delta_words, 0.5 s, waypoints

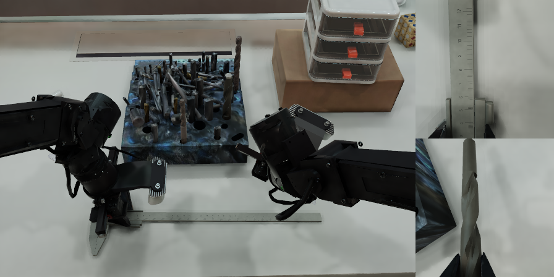R 122 640 503, -2 74 67, 88 33 -33, 16. L -137 704 445, 30 95 -1, 0 -1 -100, 29. Camera 718, 0 75 66, 100 -1 0

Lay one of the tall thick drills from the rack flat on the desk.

R right 17 down 36 near 13 tipaway 8 ccw 13 tipright 17 close 16 L right 0 close 11
